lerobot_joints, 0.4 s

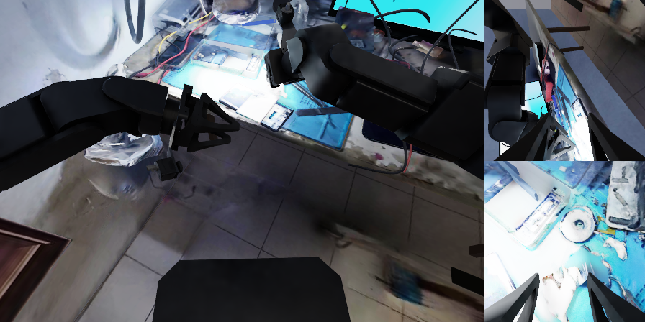R joints -56 25 68 -97 -51 -46 63, 653 -72 35, 60 19 -78, 30 -95 0, 50. L joints 46 -47 -61 115 -44 -25 36, 454 44 73, -1 -92 -40, 5 40 -92, 40. Torso joints 180. Base. Camera 219 23 374, 51 -1 -86, -2 -100 0
{"right_j1.pos": -56.2, "right_j2.pos": 24.9, "right_j3.pos": 68.2, "right_j4.pos": -97.1, "right_j5.pos": -51.3, "right_j6.pos": -45.6, "right_j7.pos": 63.4, "right_grip.pos": 50, "left_j1.pos": 46.5, "left_j2.pos": -47.0, "left_j3.pos": -61.4, "left_j4.pos": 115.4, "left_j5.pos": -43.6, "left_j6.pos": -24.7, "left_j7.pos": 36.3, "left_grip.pos": 40, "t1.pos": 180.0, "forward.pos": 0.0, "left.pos": 0.0, "turn_left.pos": 0.0}

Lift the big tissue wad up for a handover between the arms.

{"right_j1.pos": -56.2, "right_j2.pos": 20.4, "right_j3.pos": 71.0, "right_j4.pos": -97.3, "right_j5.pos": -45.0, "right_j6.pos": -59.2, "right_j7.pos": 69.3, "right_grip.pos": 52, "left_j1.pos": 46.5, "left_j2.pos": -47.0, "left_j3.pos": -61.4, "left_j4.pos": 115.4, "left_j5.pos": -43.6, "left_j6.pos": -24.7, "left_j7.pos": 36.3, "left_grip.pos": 40, "t1.pos": 180.0, "forward.pos": 0.0, "left.pos": 0.0, "turn_left.pos": 0.0}
